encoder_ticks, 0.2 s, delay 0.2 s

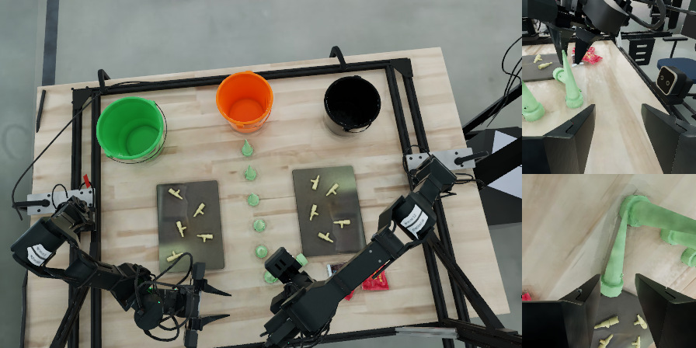R joints 36 136 115 -78 17 -2, -200 -81 62, 33 6 -94, 74 60 30, 30. L joints -48 114 35 60 -36 -11, -253 96 78, -18 -95 -27, -98 18 0, 40. Camera -194 -6 1035, 25 -2 -97, -11 -99 -1
2452,3594,3355,1165,2243,2029,30,1504,3350,2446,2734,1636,1918,40

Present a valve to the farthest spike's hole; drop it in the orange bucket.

2452,3637,3427,1125,2244,2009,30,1500,3343,2446,2719,1629,1912,40
